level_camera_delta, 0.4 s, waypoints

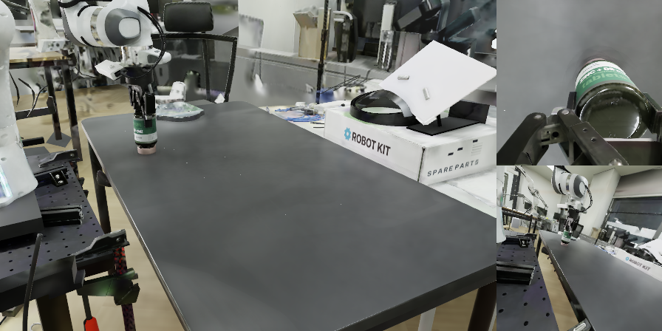R -301 343 1175, 0 100 0, -56 0 83, 63. Camera 435, 0 38 93, 100 0 0

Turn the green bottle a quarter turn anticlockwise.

R500489500500419500461
